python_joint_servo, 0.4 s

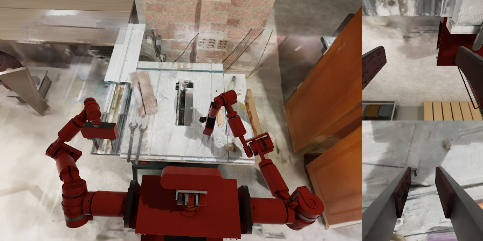R joints 164 -102 -115 -47 26 114 -46, 467 -107 45, 4 7 -100, 98 -22 2, 27. L joints -133 -54 129 -111 -76 127 -60, 311 435 87, -31 1 -95, -1 -100 0, 80. Camera -89 27 1156, 48 1 -88, 4 -100 1
right.servo_j([2.864, -1.781, -2.014, -0.812, 0.460, 1.986, -0.802])
right.gripper.move(0.027)
left.servo_j([-2.316, -0.934, 2.253, -1.944, -1.334, 2.219, -1.042])
left.gripper.move(0.080)

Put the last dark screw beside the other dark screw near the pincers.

right.servo_j([2.864, -1.810, -2.004, -0.794, 0.433, 2.014, -0.848])
right.gripper.move(0.028)
left.servo_j([-2.318, -0.931, 2.258, -1.944, -1.337, 2.212, -1.042])
left.gripper.move(0.079)
